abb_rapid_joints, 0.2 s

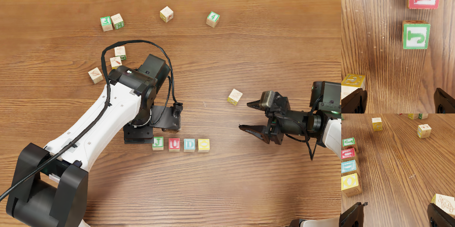R joints -10 92 43 -23 -61 -69, 306 -153 101, 30 83 -46, 94 -34 0, 59. L joints -26 101 73 -64 -1 62, 276 114 89, -2 1 -100, -100 -2 2, 58. Camera 33 48 892, 33 -1 -94, 0 -100 1
T_ROB_R: MoveAbsJ [-10.2,92.4,43.3,-23.3,-61.2,-69.0], vmax, fine, tool0;
T_ROB_R: g_MoveTo 59.3;
T_ROB_L: MoveAbsJ [-26.5,100.8,73.4,-64.3,-0.7,61.9], vmax, fine, tool0;
T_ROB_L: g_MoveTo 58.5;

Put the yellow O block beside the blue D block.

T_ROB_R: g_MoveTo 59.5;
T_ROB_L: MoveAbsJ [-23.7,99.3,76.1,-65.7,-0.7,65.2], vmax, fine, tool0;
T_ROB_L: g_MoveTo 58.7;
